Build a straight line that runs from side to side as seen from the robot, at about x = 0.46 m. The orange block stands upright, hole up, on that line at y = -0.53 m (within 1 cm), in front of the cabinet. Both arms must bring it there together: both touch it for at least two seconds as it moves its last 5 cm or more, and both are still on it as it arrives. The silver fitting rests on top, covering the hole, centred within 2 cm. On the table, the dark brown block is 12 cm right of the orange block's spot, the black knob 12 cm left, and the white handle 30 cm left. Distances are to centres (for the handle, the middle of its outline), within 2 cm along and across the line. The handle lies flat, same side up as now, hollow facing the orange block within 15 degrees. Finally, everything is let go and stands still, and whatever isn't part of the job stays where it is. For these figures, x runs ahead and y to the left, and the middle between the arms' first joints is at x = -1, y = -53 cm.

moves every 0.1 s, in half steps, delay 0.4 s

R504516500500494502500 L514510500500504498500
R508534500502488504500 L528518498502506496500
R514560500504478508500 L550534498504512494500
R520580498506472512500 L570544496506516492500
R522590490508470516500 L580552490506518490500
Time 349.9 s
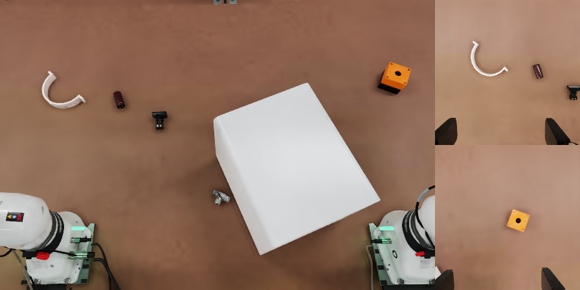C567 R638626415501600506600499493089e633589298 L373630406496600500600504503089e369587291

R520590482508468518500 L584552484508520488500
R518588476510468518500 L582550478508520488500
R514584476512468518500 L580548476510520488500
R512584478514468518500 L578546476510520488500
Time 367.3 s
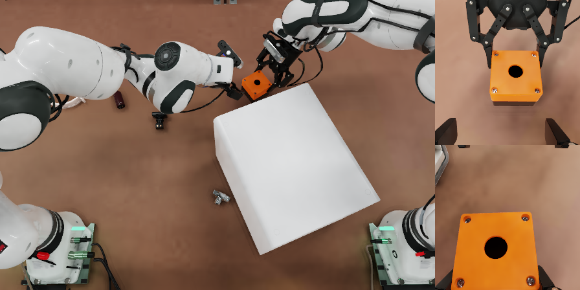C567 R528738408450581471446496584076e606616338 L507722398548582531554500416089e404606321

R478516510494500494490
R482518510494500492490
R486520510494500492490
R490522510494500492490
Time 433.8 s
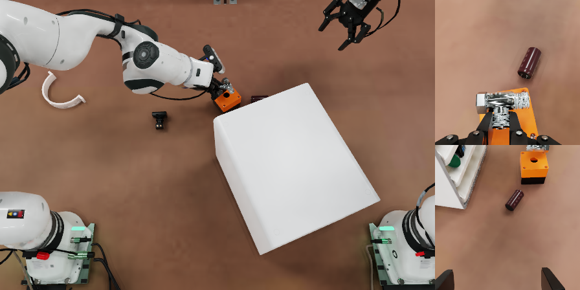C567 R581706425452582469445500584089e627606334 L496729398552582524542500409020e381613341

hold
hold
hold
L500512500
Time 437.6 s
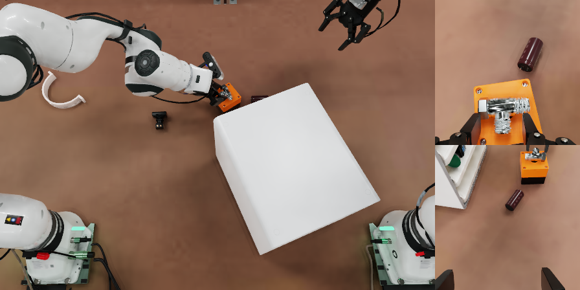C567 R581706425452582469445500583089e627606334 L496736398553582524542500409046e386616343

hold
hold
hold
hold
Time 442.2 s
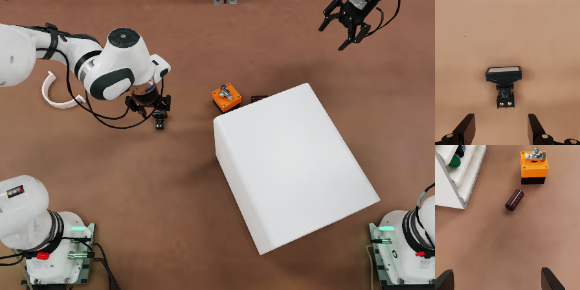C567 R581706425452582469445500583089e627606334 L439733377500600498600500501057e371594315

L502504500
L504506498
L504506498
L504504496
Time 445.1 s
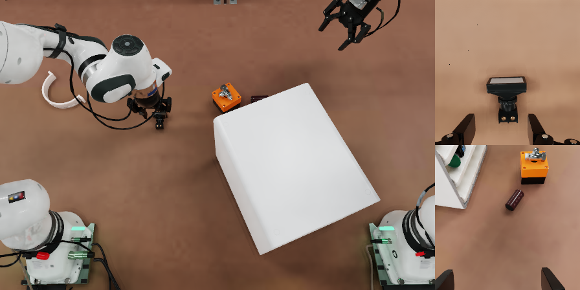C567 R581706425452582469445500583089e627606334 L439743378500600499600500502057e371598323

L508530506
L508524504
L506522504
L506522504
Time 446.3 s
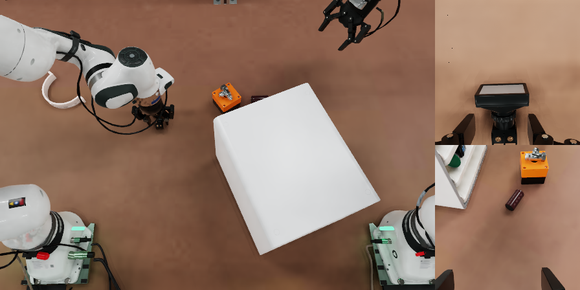C567 R581706425452582469445500583089e627606334 L439753378500600498600500502057e371604332

L506506504
L504504502
L504504500
L502502500500500500460
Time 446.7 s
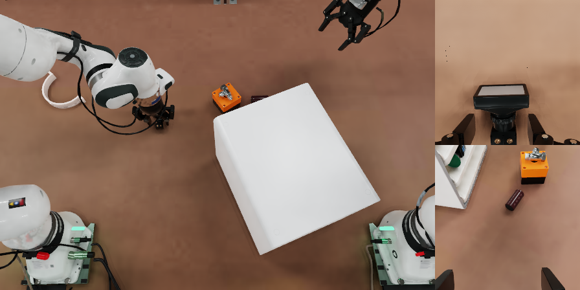C567 R581706425452582469445500584089e627606334 L439753378500600499600500503057e371604333

L500500502500500500460
L498500502500500500460
L498500500500500500460
L498500500500500500474
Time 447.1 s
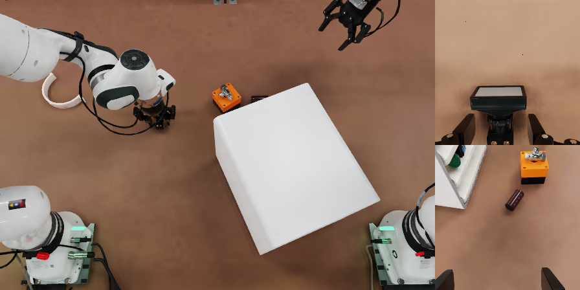C567 R581706425452582469445500584089e627606334 L440753378500600500600500504057e372604333

L498500500500500500474
L498500500500500500474
hold
hold
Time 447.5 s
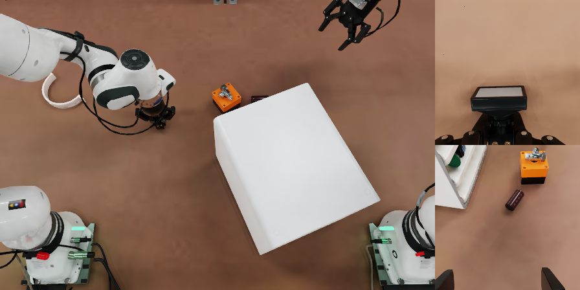C567 R581706425452582469445500584089e627606334 L440753379500600500600500504027e372604333

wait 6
L498482500
L500464500
L506450504500508500490
L512438506500518502490
L514444510500534504490
L514454512500544506490
L518466512500552506490
L522474514498556506490
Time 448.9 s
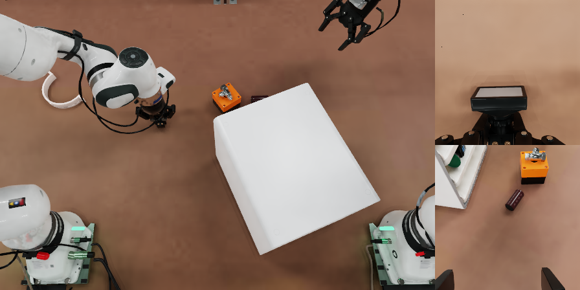C567 R581706425452582469445500584089e627606334 L442751380502600500600498502027e371604332

L528482514498558504490
L534488516496558504490
L540494518496560502490
L544498518496560502490
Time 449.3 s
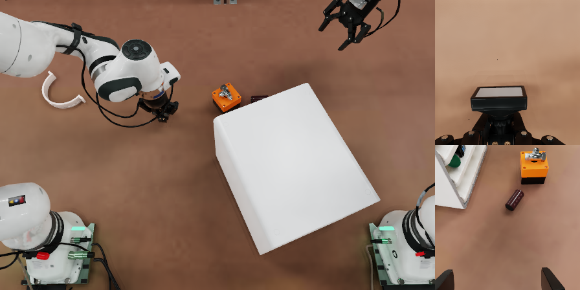C567 R581706425452582469445500584089e627606334 L444746383501600501598499480027e370604332

L546500518496560502490
L546500518496560502490
L546500516496562502490
L546498518496562502490
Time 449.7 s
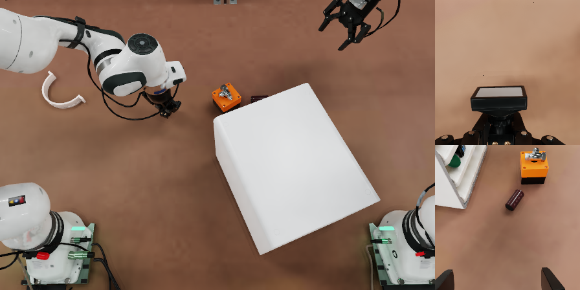C567 R581706425452582469445500584089e627606334 L448744386500600502589501454027e370606334

L546496518496562502490
L546496518496560502490e516530528
L546496516496560502490e518530526
L546496516496562502490
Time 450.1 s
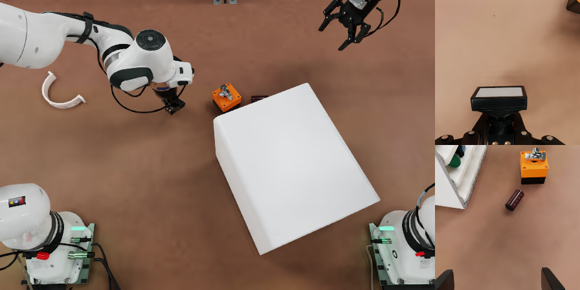C567 R581706425452582469445500584089e627606334 L453745390501600502573501431027e370610339

L546496518498562504490
L546496518498562504490
L546498516496562504490
L546498514496562502490
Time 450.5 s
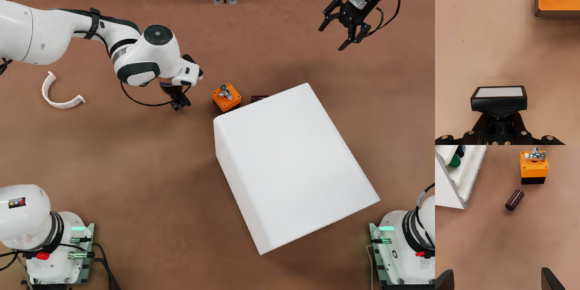C567 R581706425452582469445500584089e627606334 L458745393501600501551501414027e371614343

L542504512496558502490
L540510510496554502490
L534518504496538502490
L528522498496524502490
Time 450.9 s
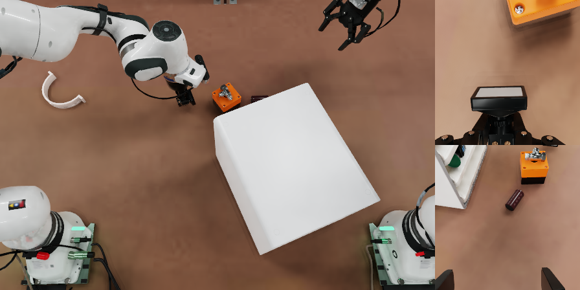C567 R581706425452582469445500584089e627606334 L463745398500600502521502402027e372619347

L524522496496514502490
L518516494496512502490
L514512496498510502490
L512510496498510502490
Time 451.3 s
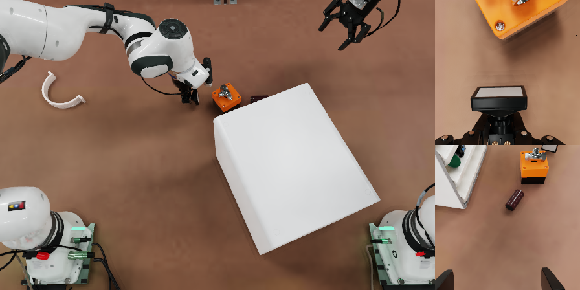C567 R581706425452582469445500584089e627606334 L466748399501600502507502400027e373622349

L512512496498510502490
L514508494498508502490
L516506494498508502490
L516506494498508500490
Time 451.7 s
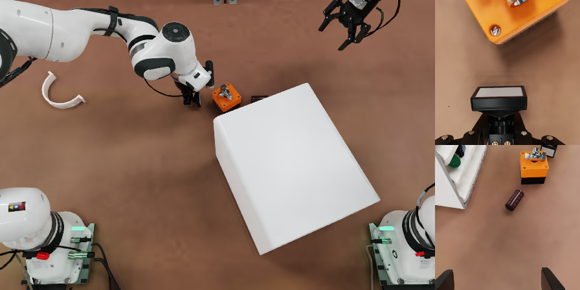C567 R581706425452582469445500584089e627606334 L466751399501600501505501400027e374625351

L516502494500508500490
L516500496500508500490
L516498496500508500490
L516498494500508500490
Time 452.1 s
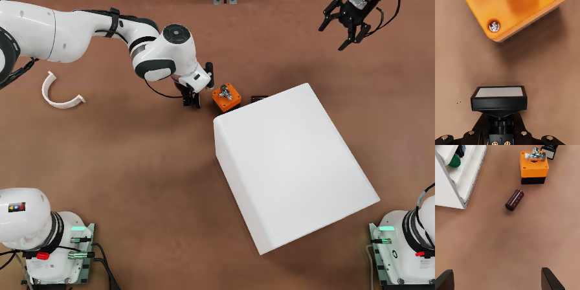C567 R581706425452582469445500584089e627606334 L466753399500600500505500400027e374626352

L516498494500508500490
L516498494500508500490
L514498494498508500490
L510498496
L504498498498502500540
L500498500498500500540
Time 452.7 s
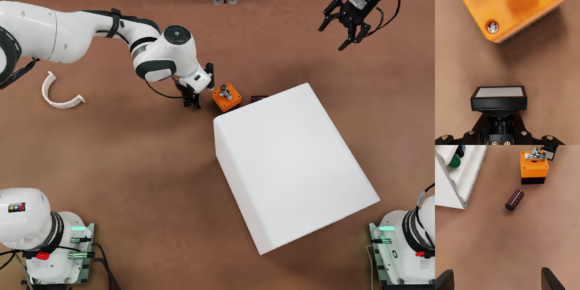C567 R581706425452582469445500584089e627606334 L467753399500600501504501400027e375627352

L496498498498498500540
L496498498498498500535
L498498496498498500521
L498498496498500500508
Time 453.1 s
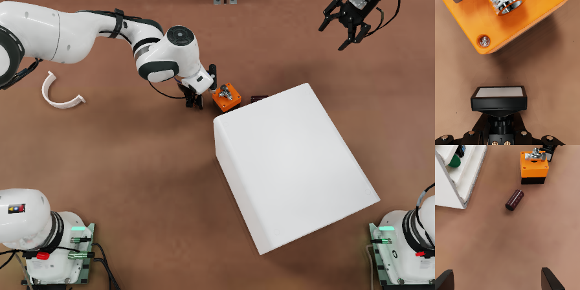C567 R581706425452582469445500584089e627606334 L468753399500600501501501400042e376627352

L498498496
L498498496
L498498496
L496498498
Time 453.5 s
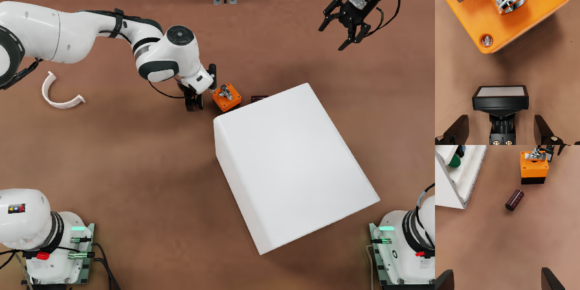C567 R581706425452582469445500584089e627606334 L468753399500600501501501400070e376627352

L496498498
L496498498
hold
hold
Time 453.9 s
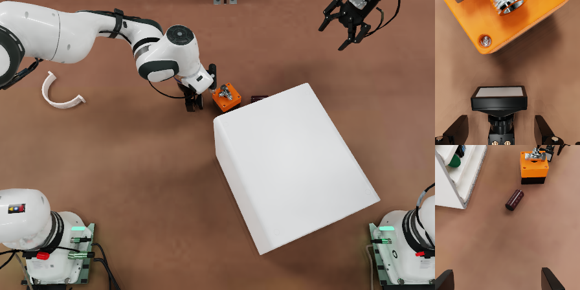C567 R581706425452582469445500584089e627606334 L468753399500600500501500400070e376627352

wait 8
L498482498
L498464498
L492438498
L482418502
L456420504504484504500
L434430504504470504500
L410454502504458506500
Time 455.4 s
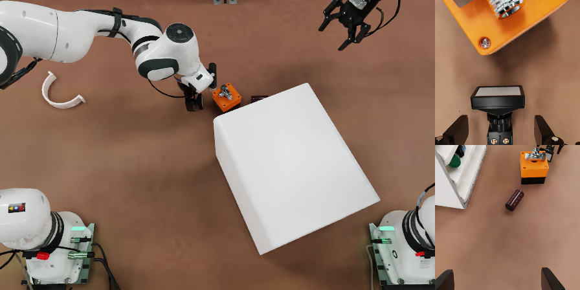C567 R581706425452582469445500584089e627606334 L469750398501600498501498400070e374625351

L396472500506448506500
L392484498506444504496
L394488496506442502500
L396488498506442502494
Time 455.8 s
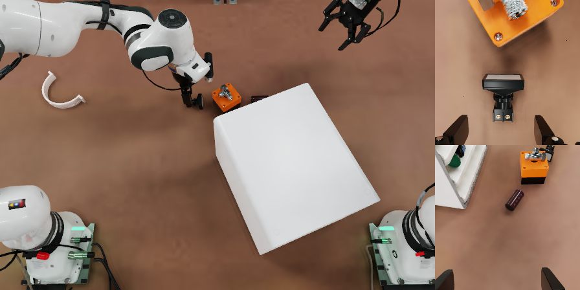C567 R581706425452582469445500584089e627606334 L461740399501600497513497401070e369619347

L398486500506442502500e484434432
L400484502508442502500e490436428
L398482504510442504500
L394482506510442504500
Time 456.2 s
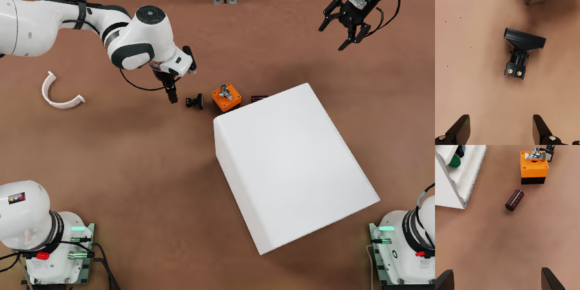C567 R581706425452582469445500584089e627606334 L446739399501600496539496408066e363612341

L394482506510442504500
L394482508510440504500
L394484508510440506500
L396482508510440506494
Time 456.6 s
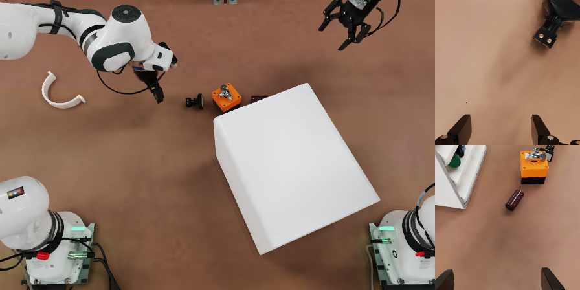C567 R581706425452582469445500584089e627606334 L434739398501600495559495419065e359607335

L398482510510442506494
L396482510510442504493
L396480512510442504500
L394480512510442506500
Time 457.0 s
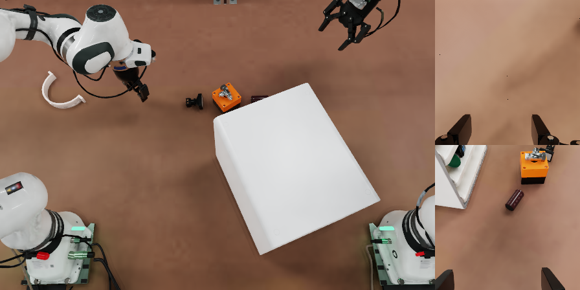C567 R581706425452582469445500584089e627606334 L417738398502600495581496441062e357601327

L394480514510442506500
L396480514510442506500
L396480514510440508500e536470450
L394480514510440508495e536474454
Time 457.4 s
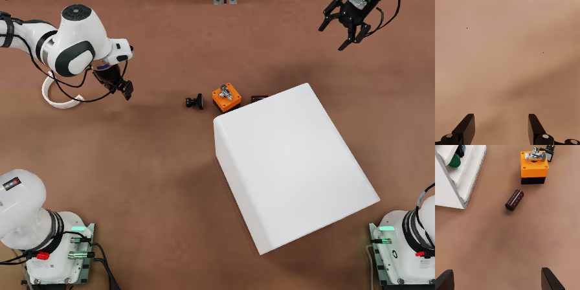C567 R581706425452582469445500584089e627606334 L402737398502600495593496464058e356598320

L394480516510442508495
L396478516510442508494
L394478516510442508500
L394478516510442508500
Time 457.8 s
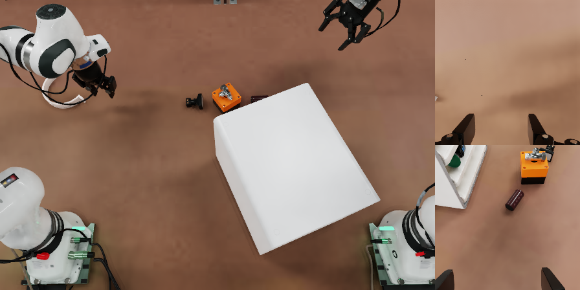C567 R581706425452582469445500584089e627606334 L390737398503600495599496488058e356595316

L394478516510442508500
L394478516510442508500
L394478518510440508500
L394478516508440508500
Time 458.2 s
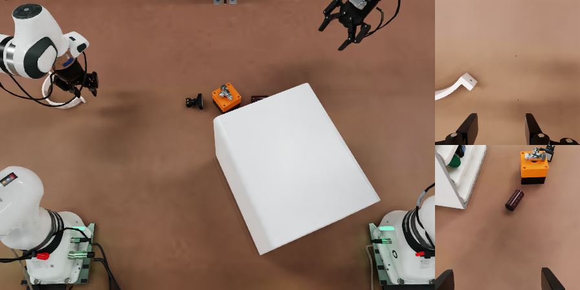C567 R581706425452582469445500584089e627606334 L375736398503600495599498514052e357594313

L396476518508442506500
L400476520508444506494
L410474522508450506494
L422474526508456506494
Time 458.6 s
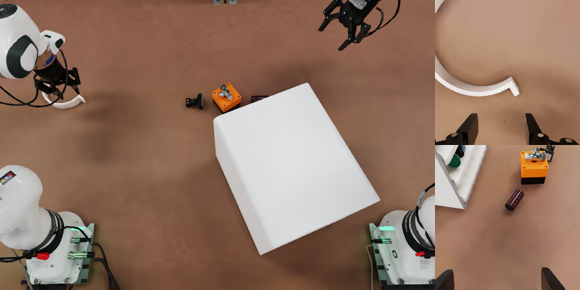C567 R581706425452582469445500584089e627606334 L359735398502600496590500544052e355593310

L436474526508462506500
L448474526506468506500
L456476526506472506500
L460476524506476506500
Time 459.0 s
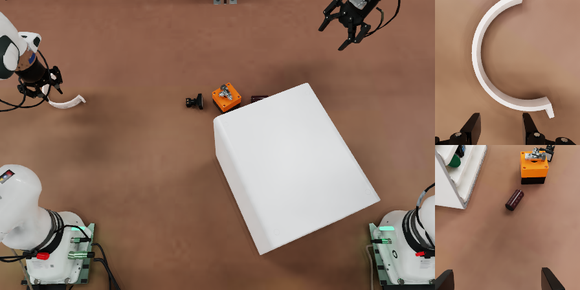C567 R581706425452582469445500584089e627606334 L346735398502600497578500562045e353593309

L464478522506480504500
L470480522504484504500
L470480522504484504500
L470480522504484504500
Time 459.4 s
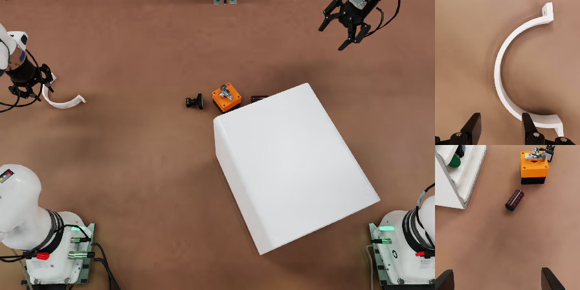C567 R581706425452582469445500584089e627606334 L342734398502600498571500570045e352593309

L468480522504484504500
L472482522504486504500
L478482520504488504500
L484482520504490504500
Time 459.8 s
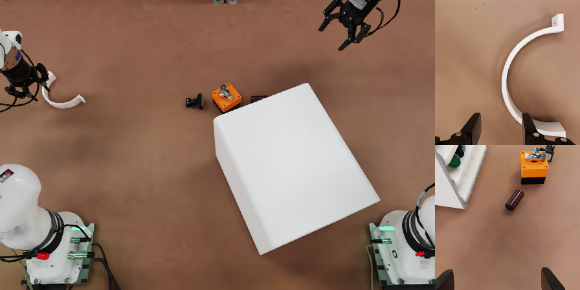C567 R581706425452582469445500584089e627606334 L339734398502600498568500574045e352593309

L486482522504492504500
L486482522504492504500
L486482522504492504500
L488484518502494504500
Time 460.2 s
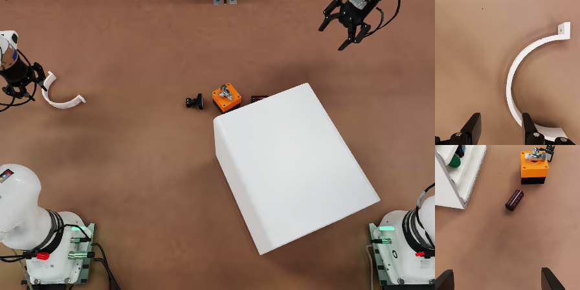C567 R581706425452582469445500584089e627606334 L337734398501600498566500575045e351593309

L492490512
L498494504
hold
hold
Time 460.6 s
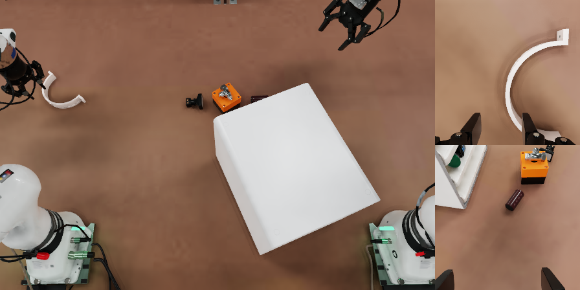C567 R581706425452582469445500584089e627606334 L336732401501600500563500577045e351593309

L498502496
L496500496
L496500498
L496500498
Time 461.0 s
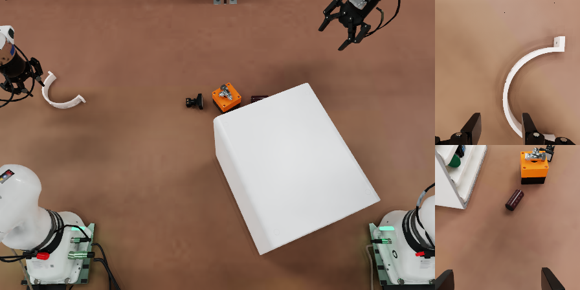C567 R581706425452582469445500584089e627606334 L336732401501600500563500578045e352593309

hold
hold
hold
hold
L500518500
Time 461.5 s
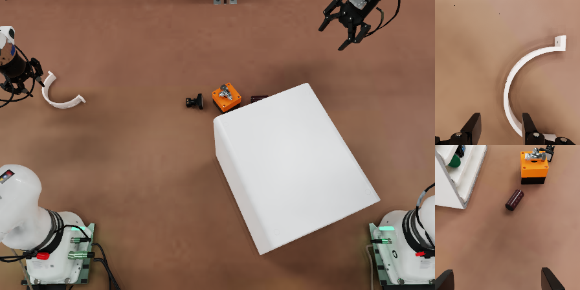C567 R581706425452582469445500584089e627606334 L336732401500600500563500578045e352593309

L502536502500498500500
L506560502
L512580506
L518576508504500492500
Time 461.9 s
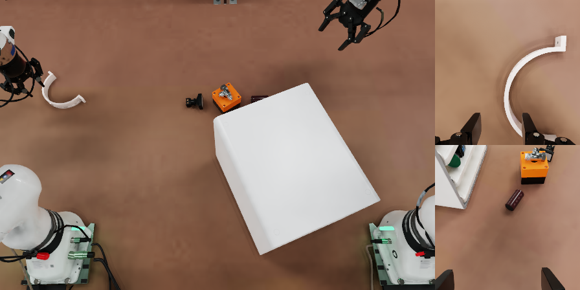C567 R581706425452582469445500584089e627606334 L335732401499600499563501578045e351594310

L520578512504500490500
L518574510504500492500
L514562510504500494500
L516556512504500494500
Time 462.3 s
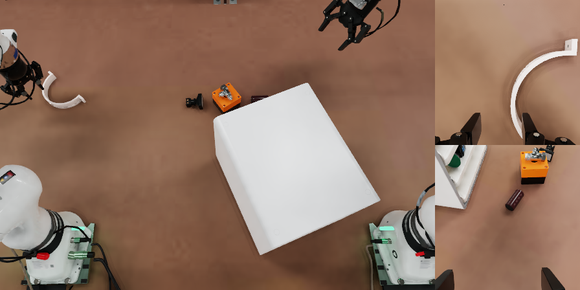C567 R581706425452582469445500584089e627606334 L334737400496600498562504578045e349595312

L516550512504500492500
L514546514504500494500
L514538514504500494500
L514538514504500494500
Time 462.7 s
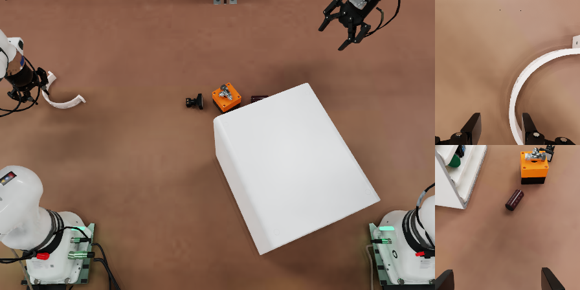C567 R581706425452582469445500584089e627606334 L334744400497600498562503578045e345598315

L514538516504500494500
L514538516504500494500
L514538516504500494500
L514538516504500492500
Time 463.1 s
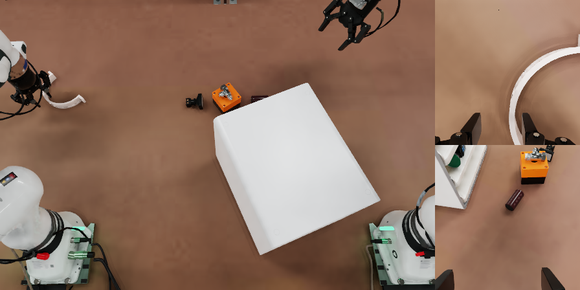C567 R581706425452582469445500584089e627606334 L335747400497600498562503578045e343599317

L514532516504500492500
L512528518502500492500
L512524518502500494500
L512522518504500494500
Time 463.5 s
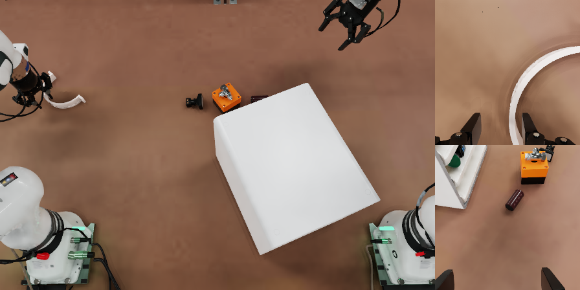C567 R581706425452582469445500584089e627606334 L335749399497600499562503578045e342600318

L512522516502500494500
L512522516502500494500
L512522514
L508518512
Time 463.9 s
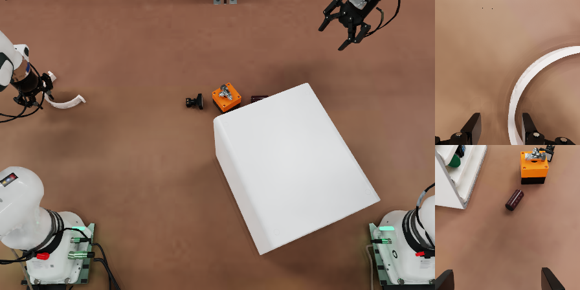C567 R581706425452582469445500584089e627606334 L335750400498600499562503578045e341601319

L504510508502500498460
L500502504502500500460
L498496500502500502460
L498492498500500502471
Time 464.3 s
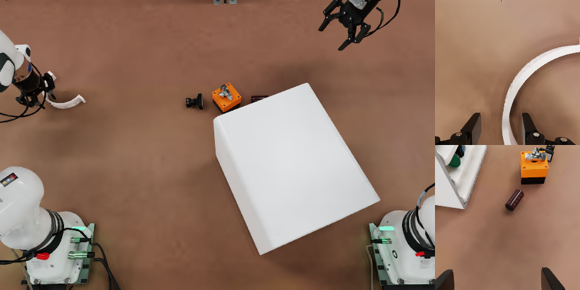C567 R581706425452582469445500584089e627606334 L336753401500600499562501578045e340602321

L498492496500500502488
L498492494500500502492
L498492494500500502492
L498492494500500502492
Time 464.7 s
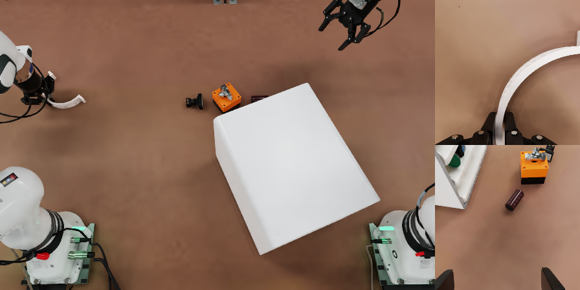C567 R581706425452582469445500584089e627606334 L336754402501600500562500578008e339604322

L498492494
L498492494
L498492494
L500494494
L502498492
L502500490
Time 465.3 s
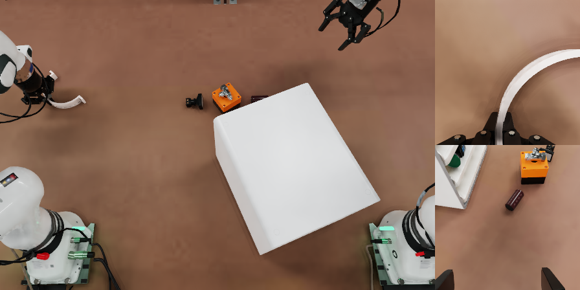C567 R581706425452582469445500584089e627606334 L336754402500600500562500578008e339603322

L502502492
L500502494
hold
hold
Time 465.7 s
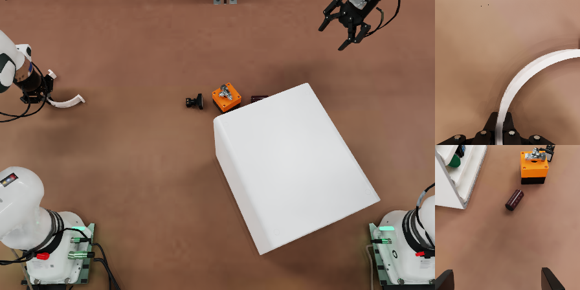C567 R581706425452582469445500584089e627606334 L336753402500600500562500578008e340603321

hold
hold
L500482502
L500466502
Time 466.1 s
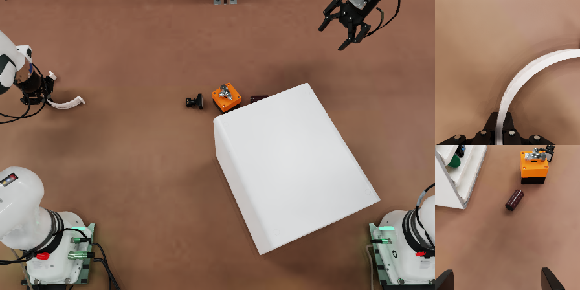C567 R581706425452582469445500584089e627606334 L336753402499600500562500578008e341602320

L520448500500506498492
L540436496498512498492
L566448492498522496492
L582466488498528496492
L592484486498532496492
L596496486498532496492
L598498490498534494492
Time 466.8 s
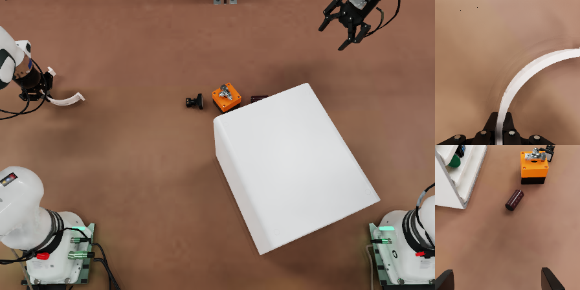C567 R581706425452582469445500584089e627606334 L340746403498600500565501576008e344600318

L598498494500534496492
L596496498500534496492
L594494500502536496492
L592492502502536496492
